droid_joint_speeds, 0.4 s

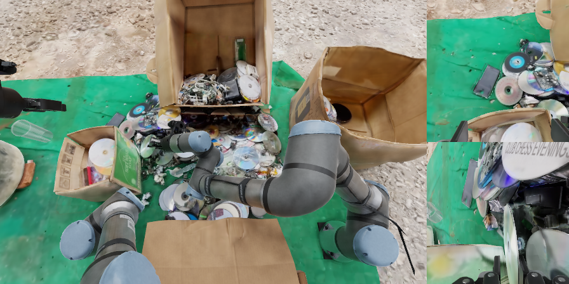R joints -18 -139 -85 8 95 80, 382 321 82, 18 78 -60, -3 -61 -79, 21. L joints -44 -53 -110 -87 70 41, 372 533 406, 47 -1 -88, 0 -100 2, 88. Camera 58 28 889, 39 2 -92, 2 -100 -1

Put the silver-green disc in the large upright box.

[0.00, 0.08, -0.03, -0.04, 0.01, 0.00, 1.00, 0.00, 0.00, 0.00, 0.00, 0.00, 0.00, 0.00]
